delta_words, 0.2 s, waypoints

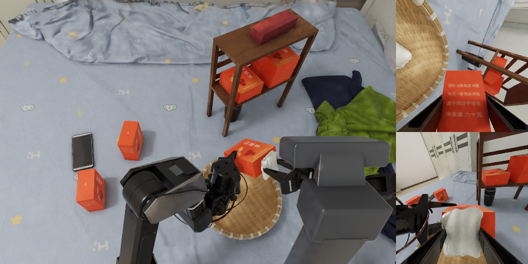R 218 626 289, -57 57 58, 77 15 61, 42. L 131 690 332, 39 42 82, -27 -80 54, 49. Camera 876, 2 85 53, 100 -2 0

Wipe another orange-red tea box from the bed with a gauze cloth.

R left 29 down 8 near 11 ccw 1 close 42 L right 0 close 43
